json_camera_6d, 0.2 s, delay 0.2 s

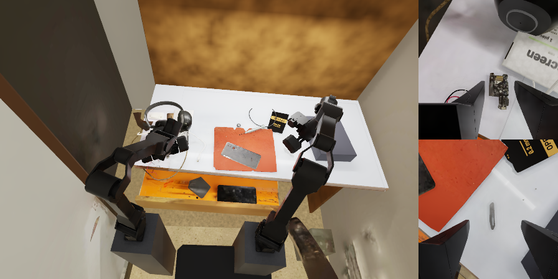R 350 6 998, -18 35 92, 79 -50 35, 60. L -188 47 1033, -18 11 98, 94 -28 20, 34. Camera 917, 3 -56 -83
{"right": {"position": [0.350, 0.006, 0.998], "rotation": [-0.584, -0.791, 0.183, 0.791, -0.504, 0.347], "gripper": 0.060}, "left": {"position": [-0.188, 0.047, 1.033], "rotation": [-0.295, -0.954, 0.051, 0.939, -0.280, 0.200], "gripper": 0.034}}

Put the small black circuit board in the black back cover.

{"right": {"position": [0.350, 0.006, 0.998], "rotation": [-0.584, -0.791, 0.183, 0.791, -0.504, 0.347], "gripper": 0.060}, "left": {"position": [-0.188, 0.050, 1.040], "rotation": [-0.282, -0.958, 0.050, 0.942, -0.267, 0.202], "gripper": 0.034}}
